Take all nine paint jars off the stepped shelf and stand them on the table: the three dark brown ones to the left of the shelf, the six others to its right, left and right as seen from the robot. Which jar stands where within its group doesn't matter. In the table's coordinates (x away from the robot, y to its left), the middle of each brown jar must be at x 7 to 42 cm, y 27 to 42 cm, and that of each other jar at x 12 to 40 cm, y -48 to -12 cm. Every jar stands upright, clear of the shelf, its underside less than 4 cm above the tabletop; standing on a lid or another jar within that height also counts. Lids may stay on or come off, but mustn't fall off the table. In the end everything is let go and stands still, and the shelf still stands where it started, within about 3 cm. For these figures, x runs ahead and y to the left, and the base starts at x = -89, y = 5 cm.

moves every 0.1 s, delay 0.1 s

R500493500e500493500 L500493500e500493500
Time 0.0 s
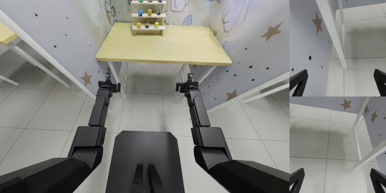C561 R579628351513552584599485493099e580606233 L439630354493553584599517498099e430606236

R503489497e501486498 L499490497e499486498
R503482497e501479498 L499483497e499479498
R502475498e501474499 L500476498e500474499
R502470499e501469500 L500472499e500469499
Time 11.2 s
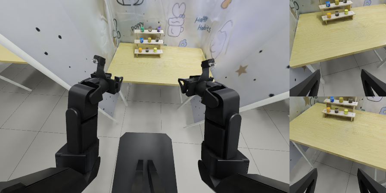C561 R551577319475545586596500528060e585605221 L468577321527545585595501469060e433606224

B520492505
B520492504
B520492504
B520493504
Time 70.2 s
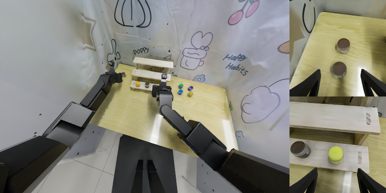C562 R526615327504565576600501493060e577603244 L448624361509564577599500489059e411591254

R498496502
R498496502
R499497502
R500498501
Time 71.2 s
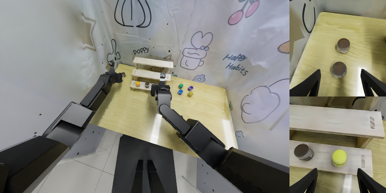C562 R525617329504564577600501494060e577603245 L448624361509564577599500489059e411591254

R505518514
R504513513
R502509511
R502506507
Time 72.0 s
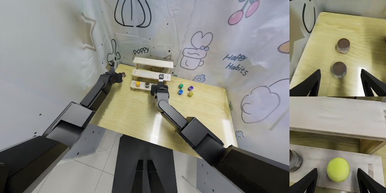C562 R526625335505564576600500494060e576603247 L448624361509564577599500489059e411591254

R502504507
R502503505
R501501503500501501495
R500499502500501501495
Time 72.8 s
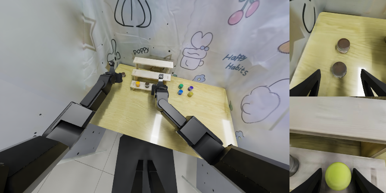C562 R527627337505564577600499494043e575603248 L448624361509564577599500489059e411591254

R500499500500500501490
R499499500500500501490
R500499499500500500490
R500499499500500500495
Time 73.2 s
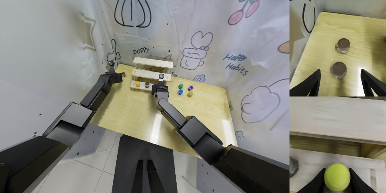C562 R527627337505564576600500494034e575603248 L448624361509564577599500489059e411591254

R500499499500500500495
R500499499500500500495
R500499500500500500505
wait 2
R500494498
R500488496
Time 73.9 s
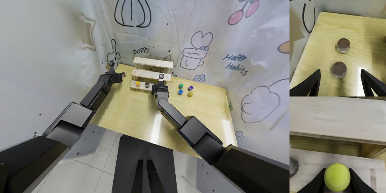C562 R527627337505565576600500494034e575603248 L448624361509564577599500489059e411591254

R505478492 L500496496
R510470489 L499493492
R529472485502500500500 L501487484
R543478482502501500500 L502482479
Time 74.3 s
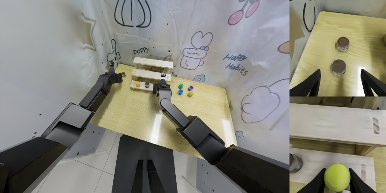C562 R530617334504565576600501493034e580602245 L448622357508564576599500489059e410591251

R559489479501507499500 L515478473501502500500
R567495478501512500500 L526476471502503500500
R567499479501515500500 L545479471502504499500
R566500480500517499500e520497465 L558484472501506499500
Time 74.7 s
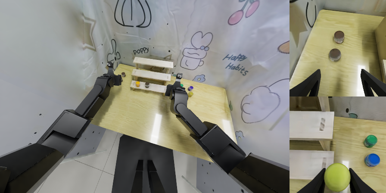C562 R555616326516564575598501478034e593600236 L452615347506564576599503490059e411593246

R565506481500518499500e515497466 L574491476501508497500
R566510481501518500500 L578495479501507497500
R560524481499512499500 L575499482500506497500
R557532483499509498500 L575501484499506497500
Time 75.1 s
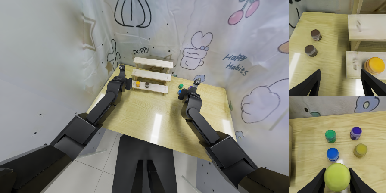C562 R578620319531563571590503457034e598599224 L476613339511563577599502484059e421599246

R540539487497505498500 L568501486499504498500e550516503
R527539490497503498500 L564502488499503498500e550514502
R514532495e493502488 L552505490498502498500
R509527495 L541507491
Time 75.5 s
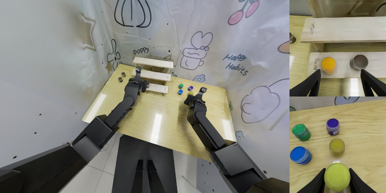C562 R589633316535563569589501454034e599598216 L498612334515562577598500480059e436603247

R502522495 L529505494
R501517496 L527503494
R503510497 L519502496
R501506497 L512502497
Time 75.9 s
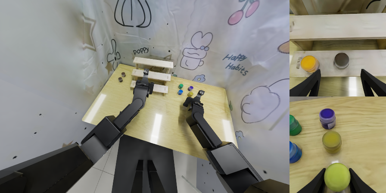C562 R589639316536564568588501453034e597599215 L505613332515563576598501480059e443605248

R501503497 L507502498
R501502498 L507501498
R501502498 L507501498
R501502498 L507501498
R501503498 L507500498
R501502498 L505500499
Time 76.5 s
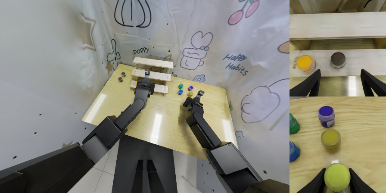C562 R589639315536564568588501453034e597599214 L506613332515563576598500480059e444605248

L502500500
hold
hold
hold
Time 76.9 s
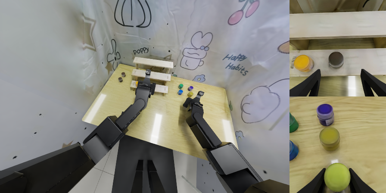C562 R590640315536564568588501453034e597599214 L507613332515564576598500480059e444605248

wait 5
R500499500500500500527 L501507506
R500499500500500500527 L501515513
R500499500500500500518 L500524520
L498526524
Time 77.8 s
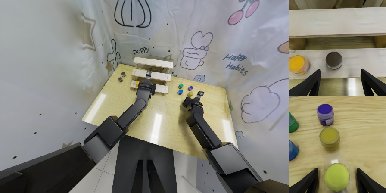C562 R590640315536564568588501453060e597599214 L509620334517564575598500478059e445605248

R499498500 L496520525
R499497499 L495516521
R498490497 L496508513500498499495
R497483495 L495500509500498499495
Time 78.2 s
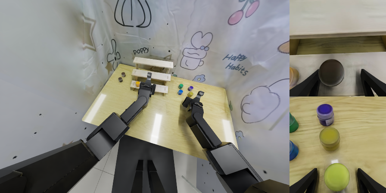C562 R590640314536565567588501452060e598599214 L509628340516564575598501479058e447604251

R495473494 L496495506500499499490
R494471495 L496494506500499499490
R493474496502498499500 L496494506501499499490
R493479497 L496494507501499499490
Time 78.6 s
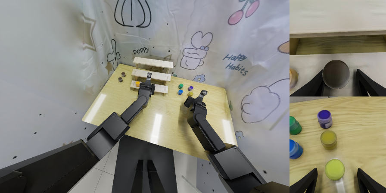C562 R589632312537565567587501451060e599599213 L509628341516564575598501479043e448604251

R494487498 L497495505501499500490e495496507
R496488498 L498497503500499500490e495496506
R496489497 L499498501501501501490
R496487497 L497502498500501501495
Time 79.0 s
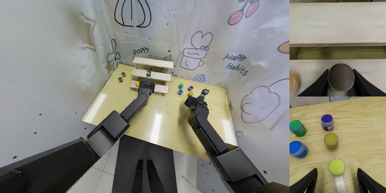C562 R588628311536565567587501451060e600598213 L509626342516563576598499480034e447603253

R497488497 L497502498500500501495
R496489498 L498501498499500500495
R496489498 L501500498499500500505
R496490498
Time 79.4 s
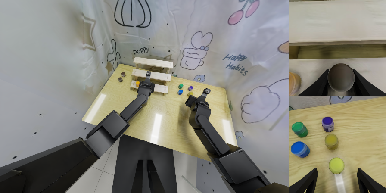C562 R587626310536565567587501451060e601598212 L508626342516564575598500480034e447603253

R497492499
R497495499
R498496499
R497496500
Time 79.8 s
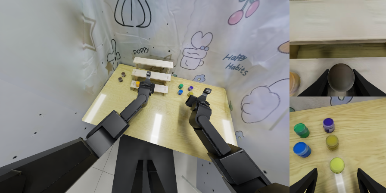C562 R587625310536565567588501452060e601597212 L508627342516564575598500480034e447603253

R498496500
R498496500
R499497500
R499498500
hold
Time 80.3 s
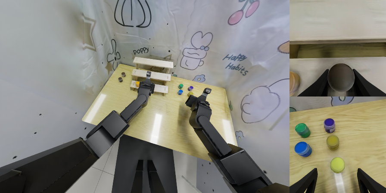C562 R587624310536564568588501453060e602597212 L508627342516564575598500480034e447603253

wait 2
R499493500 L499494499
R497488501 L499489497
R487480505501498500500 L498478493
R479476508501497500500 L499467490
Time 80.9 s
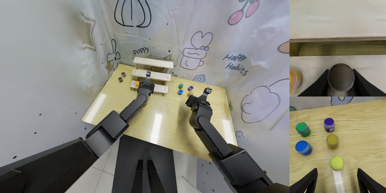C562 R585622308537566566588498453060e602597214 L507625340514566574598501481034e445603253

R463475515502492501500 L490459491503501498500
R452478518503489502500 L479458493503501498500
R444487516501485502500 L455470503503499499500
R440491516501482503500 L441481512503498499500
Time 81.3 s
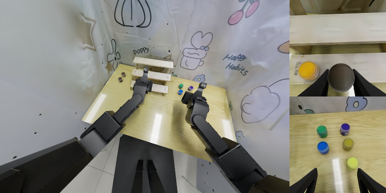C562 R570615313527565571594499466060e600598222 L500613337516565574598500479034e437601253

R447493516501482502500 L430491517502495500500
R451494515501482502500 L430494517502494500500
R453496514501482501500 L435499516501495499500
R455498513500482501500e490502517 L435502515501495499500
